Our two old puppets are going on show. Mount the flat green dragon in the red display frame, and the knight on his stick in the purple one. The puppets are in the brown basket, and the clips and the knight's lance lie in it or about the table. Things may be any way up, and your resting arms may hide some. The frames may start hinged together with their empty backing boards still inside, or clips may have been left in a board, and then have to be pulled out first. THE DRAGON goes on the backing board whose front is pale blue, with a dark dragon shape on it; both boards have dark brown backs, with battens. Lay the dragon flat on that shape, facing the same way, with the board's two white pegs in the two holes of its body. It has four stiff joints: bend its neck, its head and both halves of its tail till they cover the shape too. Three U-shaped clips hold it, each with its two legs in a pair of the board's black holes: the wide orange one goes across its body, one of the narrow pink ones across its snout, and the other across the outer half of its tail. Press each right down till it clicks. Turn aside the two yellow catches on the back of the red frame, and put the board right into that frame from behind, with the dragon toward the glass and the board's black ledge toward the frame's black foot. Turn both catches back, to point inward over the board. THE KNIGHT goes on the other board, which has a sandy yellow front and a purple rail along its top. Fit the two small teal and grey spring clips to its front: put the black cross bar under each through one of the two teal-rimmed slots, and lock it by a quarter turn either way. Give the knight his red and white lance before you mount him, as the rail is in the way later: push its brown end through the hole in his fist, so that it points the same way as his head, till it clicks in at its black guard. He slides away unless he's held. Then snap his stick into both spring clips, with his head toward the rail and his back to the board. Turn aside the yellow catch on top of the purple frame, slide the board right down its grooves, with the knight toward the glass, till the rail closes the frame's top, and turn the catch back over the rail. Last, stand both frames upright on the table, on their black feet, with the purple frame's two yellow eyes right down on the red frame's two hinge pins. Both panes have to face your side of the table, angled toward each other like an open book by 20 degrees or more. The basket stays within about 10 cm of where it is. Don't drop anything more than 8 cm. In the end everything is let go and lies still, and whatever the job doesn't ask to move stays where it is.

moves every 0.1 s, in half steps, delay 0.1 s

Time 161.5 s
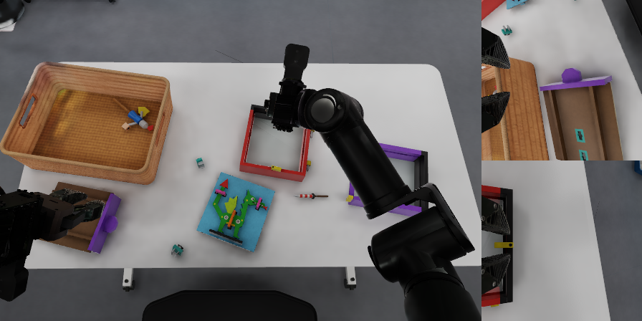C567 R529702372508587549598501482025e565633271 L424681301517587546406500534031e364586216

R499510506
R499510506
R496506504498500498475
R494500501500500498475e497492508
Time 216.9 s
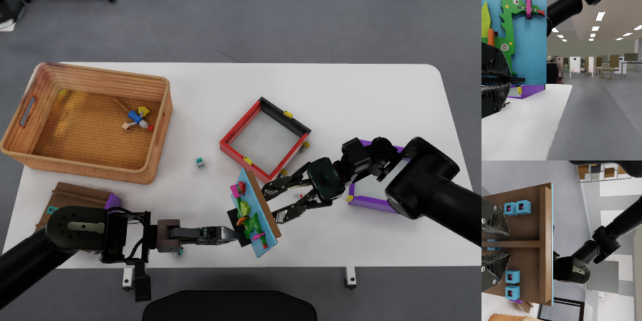C567 R508669292410521461460498592015e607616256 L502690284599514505486599497006e388640232

R500500500500500500493
R500500500500500500493
R500500500500500500493
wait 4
L500500500500498500514
L500500500500498500514
L500500500500500500512
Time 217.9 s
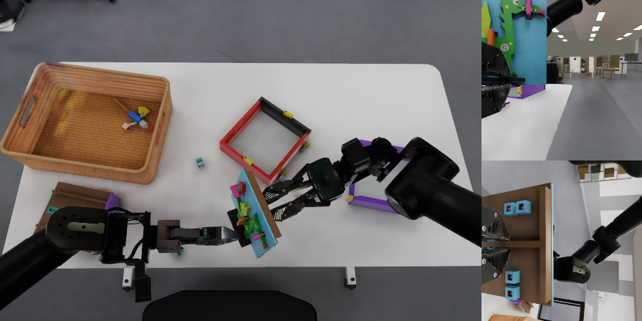C567 R508669292410521461460498592008e607616256 L502690284599513505487599497010e388640232

L498504500500500502505
L498504500
hold
hold
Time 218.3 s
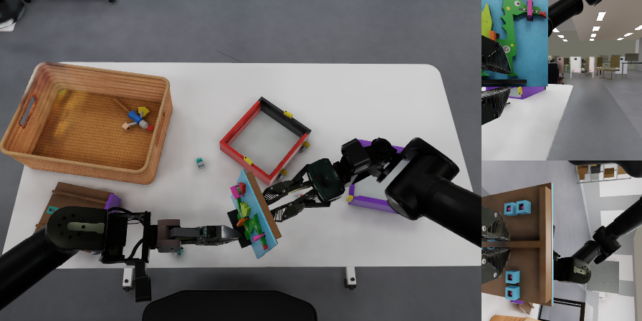C567 R508669292410521461460499592008e607616256 L502690284599514506486599497018e388639232

hold
L472496497
L444492496
L428486497
L432478495
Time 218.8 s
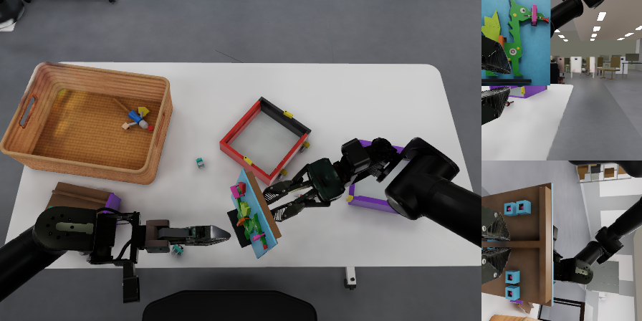C567 R508669292410521461460498592008e607616256 L494689284599514506486599497018e384636230

L456482498
R501500508505498494493 L460476498
R502502518509498487493 L450464493
R500498524512498485493 L436462498
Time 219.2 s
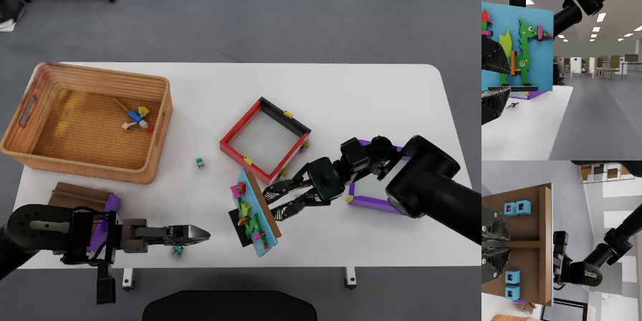C567 R509670293411524461459498591008e607615256 L484684283599514506486599496018e379629229

R501496514507498491493 L462476496
R502498516509498489493 L464476496
R506504523512496483493 L452464493
R505498531516496483493 L436460498
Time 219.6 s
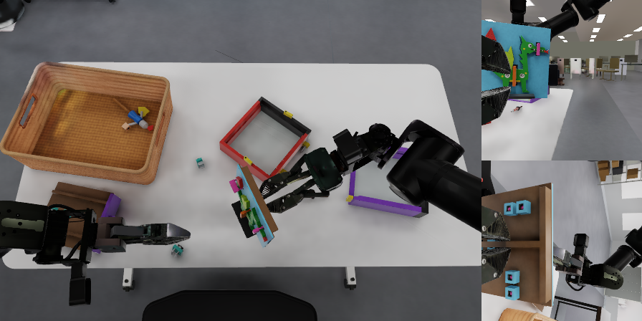C567 R509670297415535461457496590008e607612258 L474678283599514506486599496018e374621227

R502498520509496489493 L460474498
R498498518509496489493 L462476496
R502502522512496483493 L450466495
R501498528514496481493 L438462498
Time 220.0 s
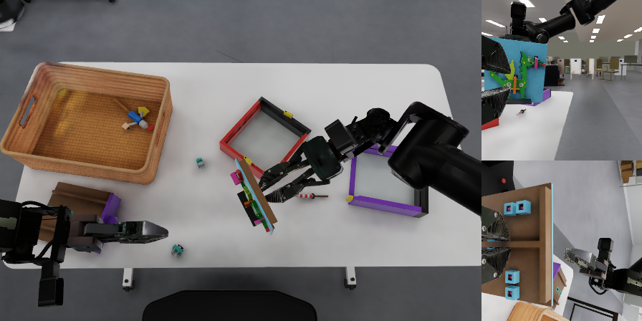C567 R510670301420547463454493589008e606608261 L464671282599514506487599497018e370613225

R498496518509496489493 L460476498
R498498516509496489493 L460476496
R504504522512496483493 L448466495
R501498528516494482493 L438462498e491458493
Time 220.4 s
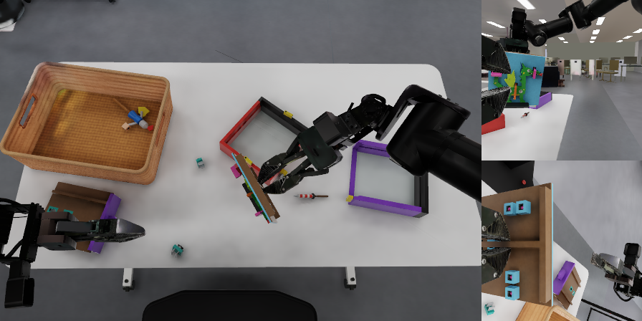C567 R510670306427558465451491587008e605604263 L455664282599513506487599496018e367605224

R498498518509496489493 L460478500
R498500516509496489493e493496507 L460478498
R504504522512496483493 L448468497
R499496526514496483493 L436464500
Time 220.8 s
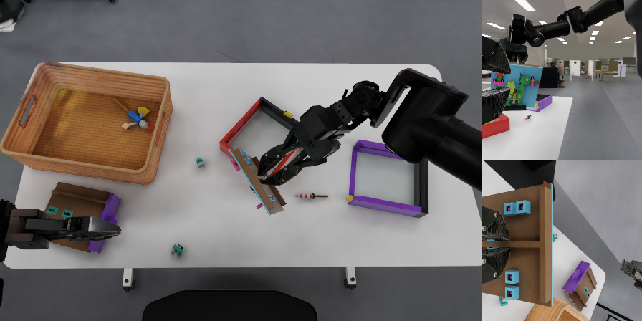C567 R511671311435569468448490585008e603601266 L445658281599513505487599497018e366597222

R498496518509496489493 L460478500
R500500520511496487493 L460476500
R505504527514494481493 L448466497
R501498526514494481493 L444468500
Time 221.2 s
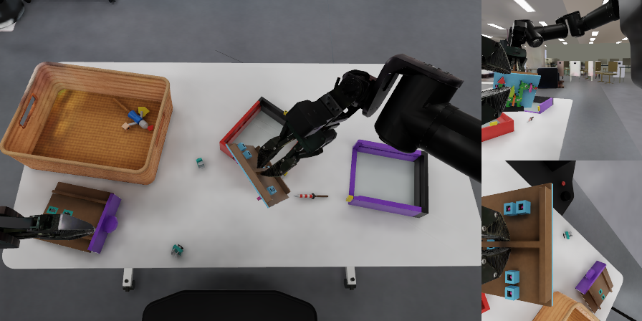C567 R511671316444578473444488582008e601598269 L435652280599513505487599496018e365590222

R503500532516494478493 L456472502
R506502539521492472493 L460474500
R504500543521492472493 L474484501
R504498543521492472493 L490496501
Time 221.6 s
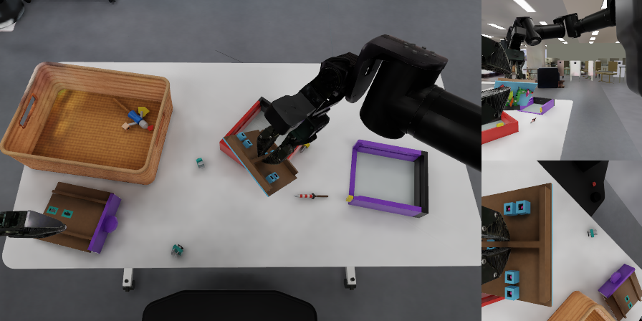C567 R512671323459590482438488578008e596594273 L427646280599514506486599497018e365585221

R506502543521492470493
R504502543523492470493
R504508543523492470493e462490522
R506514541521492470493e460496522
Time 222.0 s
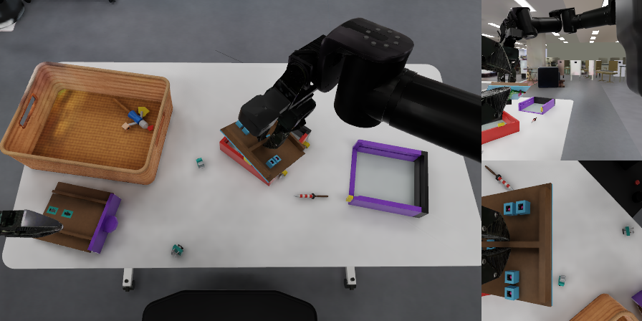C567 R513671333480598496432489572008e588589278 L426646280599514506486599497018e365584221

R502526540521492472493
R506538541521492470493
R508552541519494472493
R506560539519494474493
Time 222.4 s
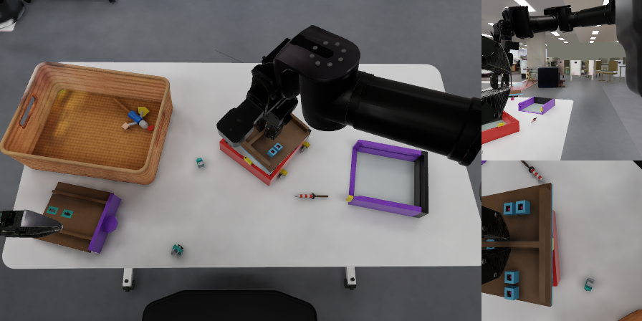C567 R514677342501599511426493567008e579589283 L426646280599514506486599497018e365584221

R507550527514496481493
R506548517510498485493
R508544521510498485493
R504542517507496487493
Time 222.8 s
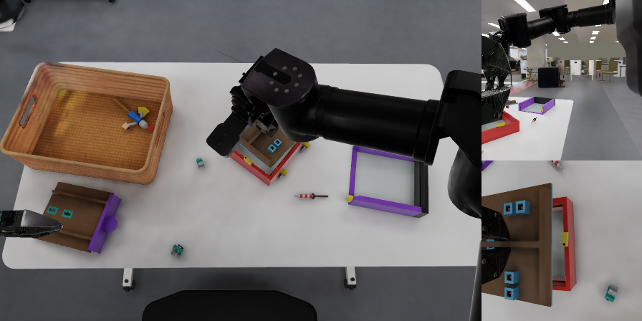C567 R515686348513597521423496564008e571591285 L426646280599514506486599497018e365584221

R507536513507498489493
R507524511507500493493e488526501
R504522504e494526499
R502522500500500498493
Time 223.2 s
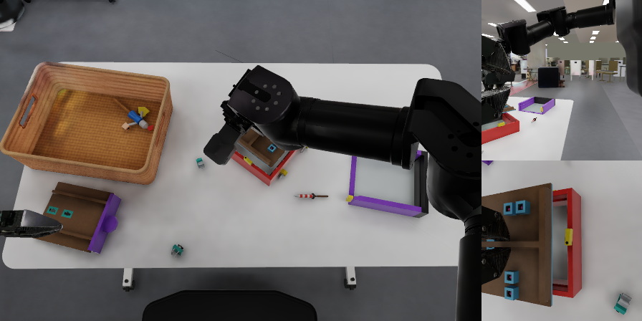C567 R515692350519595526422498563008e566595286 L426646280599514506486599497018e365584221

R504518502
R500518502
R504520502500500496493
R504520502
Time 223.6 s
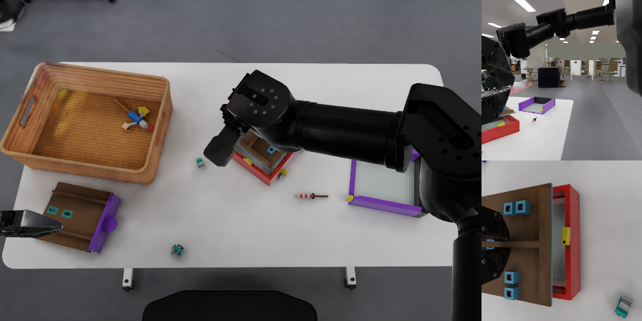C567 R515695351520594527422499563008e565598286 L426646280599514506486599497018e365584221

R502514500
R504508500e504516496
R502504500e506514497
R502506496
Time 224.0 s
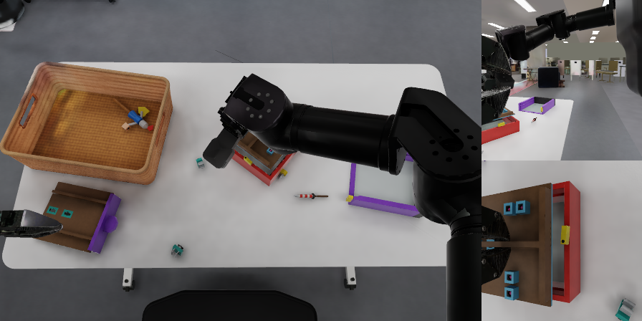C567 R515696351521594527422500562008e564600286 L426646280599514506486599497018e365584221

R506502501
R506502501
R504502500
hold
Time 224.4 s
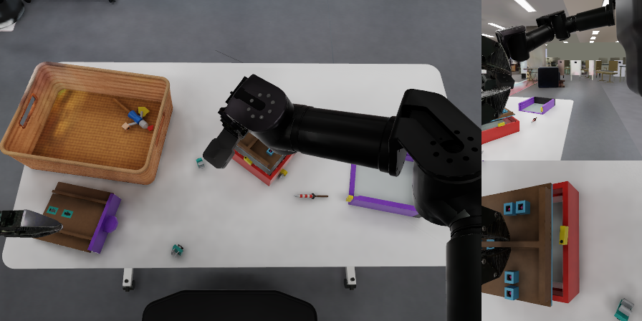C567 R515697351521594527422500562008e564600285 L426646280599514506486599497018e365584221

hold
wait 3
R500504498502500504493
R500506498501500508493
R500508498499500510493
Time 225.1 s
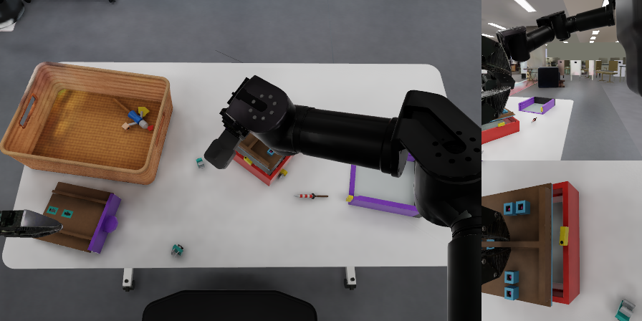C567 R516697351520594527422498563008e565601285 L426646280599514506486599497018e365584221

R498508500499498512493
R498506498499500508493
hold
R494500497
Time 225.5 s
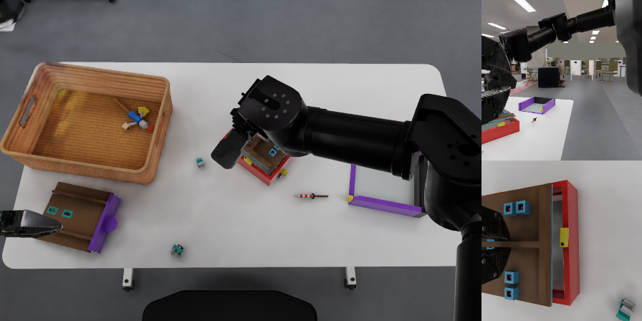C567 R516699351515595527422494562008e569601284 L426646280599514506486599497018e365584221

R494498499
R496498500
R496500500
hold
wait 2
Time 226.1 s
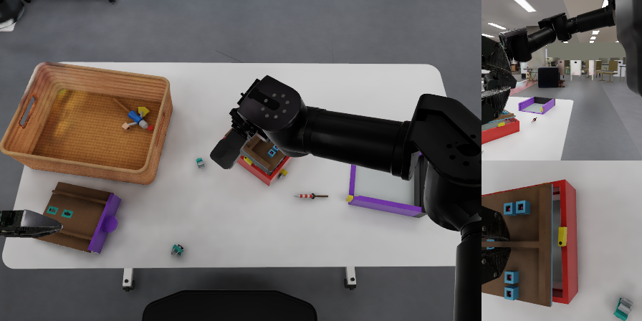C567 R516699351514595527422494562008e568602284 L426646280599514506486599497018e365584221

hold
R498504500
R498510500
R500514500
R502516500
R502514498
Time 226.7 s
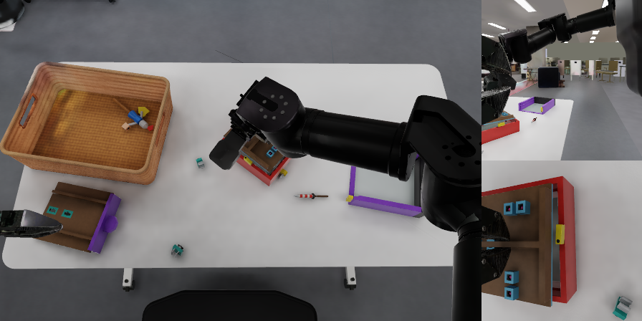C567 R515700351514595527422494563008e568602284 L426646280599514506486599497018e365584221

R502514498
R504510498
R506506499
R506504499
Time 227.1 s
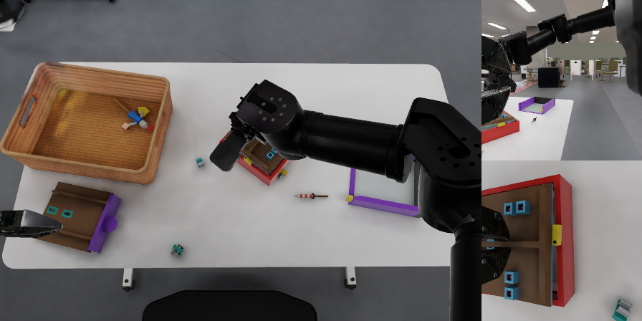C567 R515702351514595527422494563008e567603284 L426646280599514506486599497018e365584221

R508504499
R508506499501498494493
R506510501501498490493
R502512500501500488493e478518500
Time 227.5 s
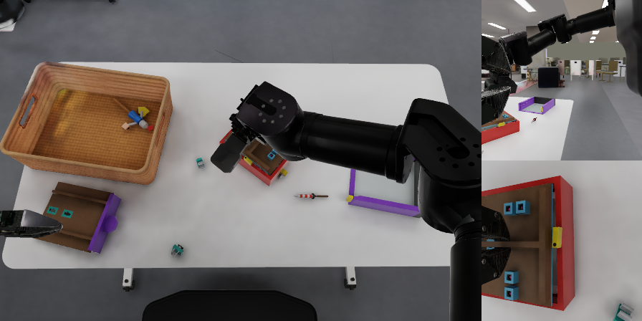C567 R516703351515595527422495562008e567604284 L426646280599514506486599497018e365584221

R502510500501500488493e478522498
R500508498501500494493
hold
hold
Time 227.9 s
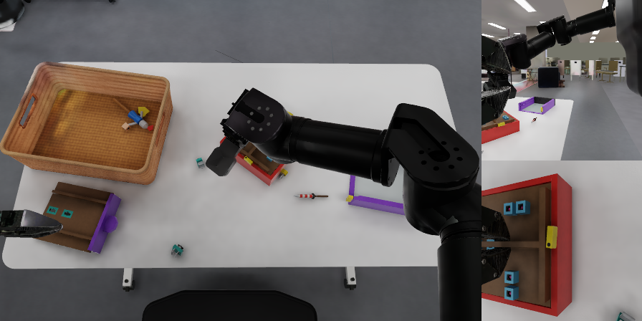C567 R516705351521594528421499562008e563606284 L426646280599514506486599497018e365584221

hold
R502506500
R502510500
R502514500
R502514500
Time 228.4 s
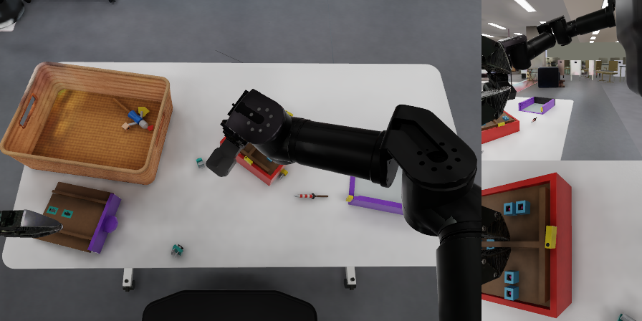C567 R516706351521594528422499562008e563607284 L426646280599514506486599497018e365584221

R502514500
R504518500
R504514498
R504512496
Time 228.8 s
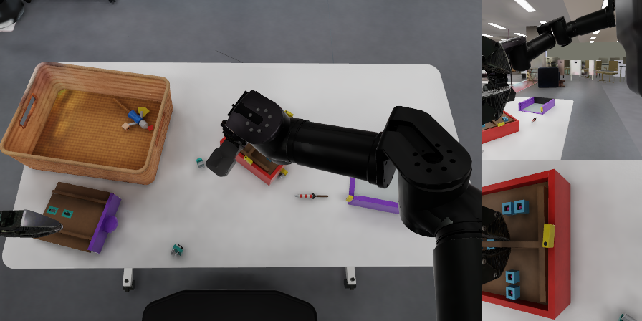C567 R516707351521594528422499562009e562608284 L426646280599514506486599497018e365584221

R504510496
R504510496
R504510496
R502510496
R504510496
R504510496
R504510496
R504510496
R504510496
R504510496
R504510496
R502500496
R502488496
R502478498
R504470502
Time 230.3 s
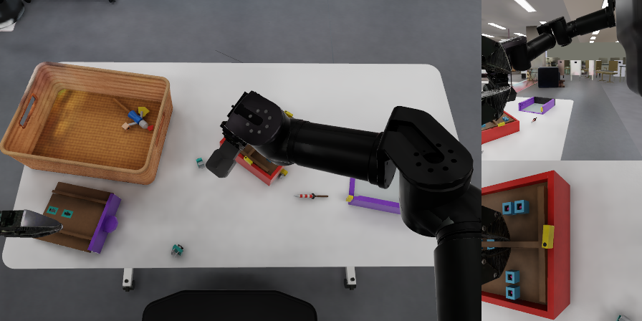C567 R516706351521594528421499562009e563607284 L426646280599514506486599497018e365584221

R504468504
R502468504
R502480502e510500499
R502492502e508506497
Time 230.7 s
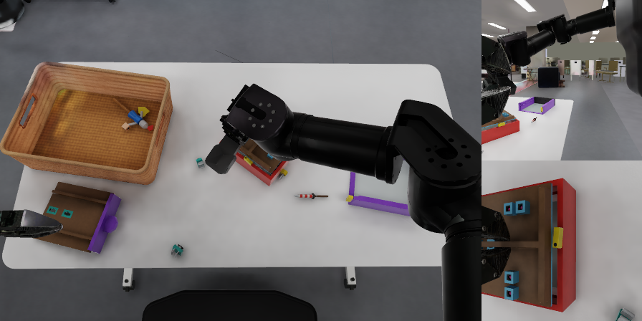C567 R516700351521594528421499562008e564605284 L426646280599514506486599497018e365584221

hold
R504502498
hold
hold
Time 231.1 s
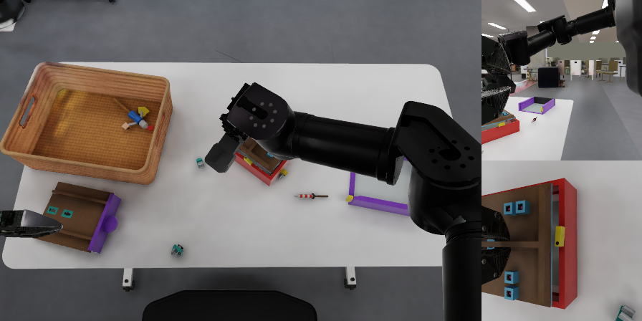C567 R516700351521594528421499562008e565605284 L426646280599514506486599497018e365584221

hold
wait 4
R500498498498500500493
R500494498494500499493
R500492500492500497493
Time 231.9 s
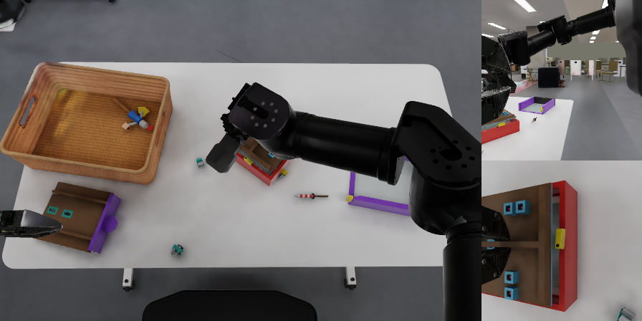C567 R517700350521594527421500562008e565605284 L426646280599514506486599497018e365584221

R498488502492500497493
R496492502
R498494504
R496498500
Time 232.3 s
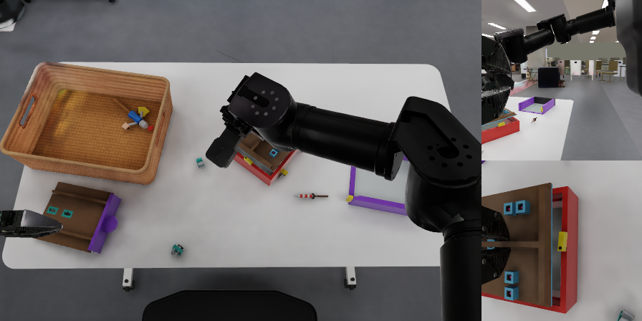C567 R517699351523595523421504562008e564604285 L426646280599514506486599497018e365584221

R496498500
R496498500
R496498500
hold
hold
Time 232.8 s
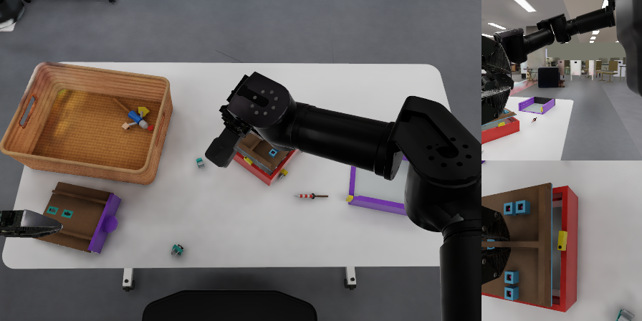C567 R517699351523595523421504562008e563604285 L426646280599514506486599497018e365584221

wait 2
R500506500
R500512500
R500516500498500500493
R500518498
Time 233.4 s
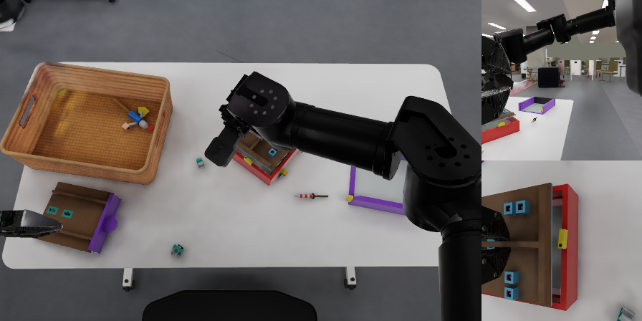C567 R516699351523595523421504562008e563605285 L426646280599514506486599497018e365584221

R502516498
R502518496
R504516498
R500510502
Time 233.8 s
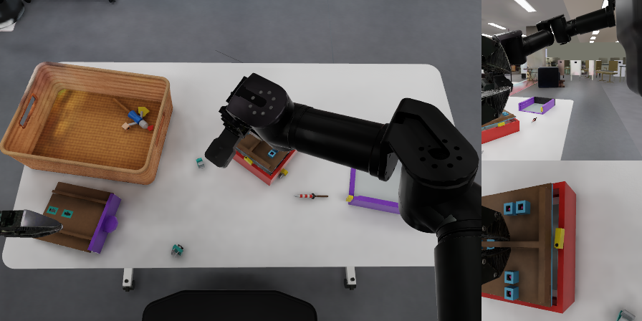C567 R516701351523595522421504562008e562606285 L426646280599514506486599497018e365584221

R500506502
R500506504e498514496
R500510502504500500493e507518495
R500512498508500501493
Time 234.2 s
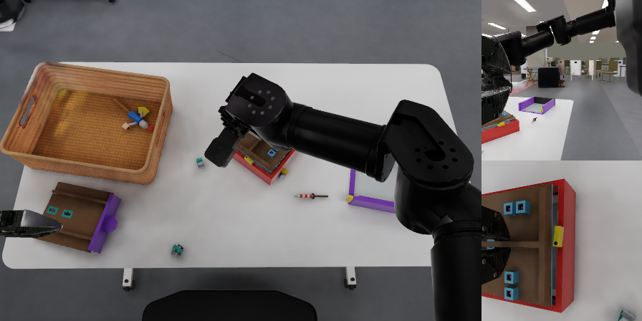C567 R516702352523595523421504562008e561607284 L426646280599514506486599497018e365584221

R503514494510500501493
R503514494510500501493
R503512494
R503508494
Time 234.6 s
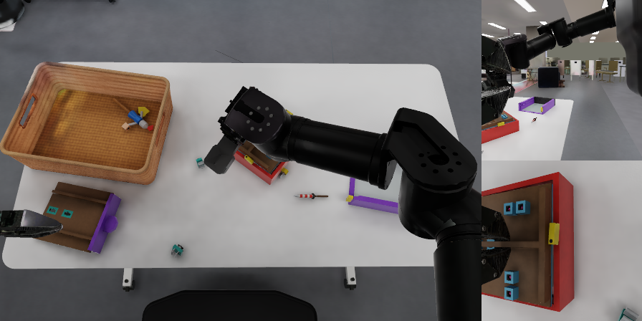C567 R516703352522593529422499562008e563609283 L426646280599514506486599497018e365584221

R504508496
R504508496
R504508496
R504508496
R504508496
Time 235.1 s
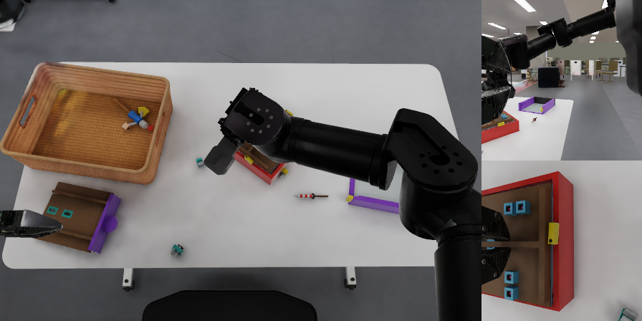C567 R515703352522593529421499562008e563609283 L426646280599514506486599497018e365584221

R504506496
R502504496
R502504496
R502504498
R502502498
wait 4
R502508498
R502512498
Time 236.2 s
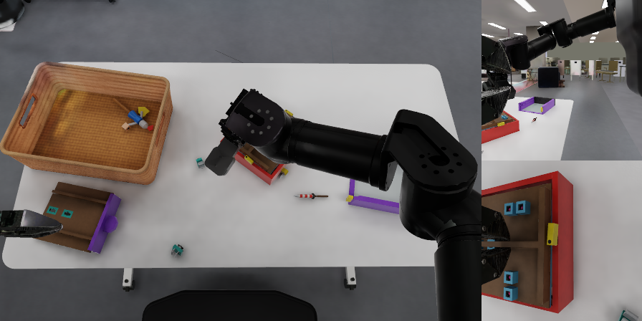C567 R516704352522593529421499562008e564609283 L426646280599514506486599497018e365584221

R504516498
R504516500
R504520500498498500492
R504522500
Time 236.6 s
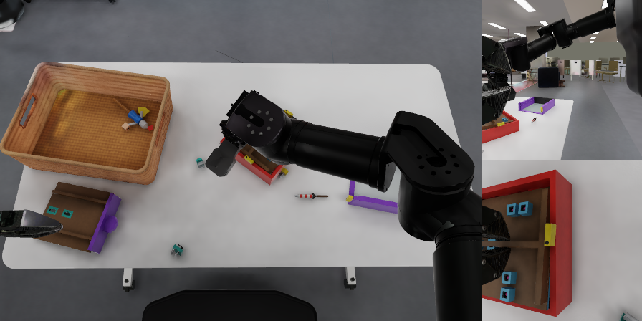C567 R516705352522593529421499562009e563610283 L426646280599514506486599497018e365584221

R504522500
R504520500
R500500500500500500492
R500500500
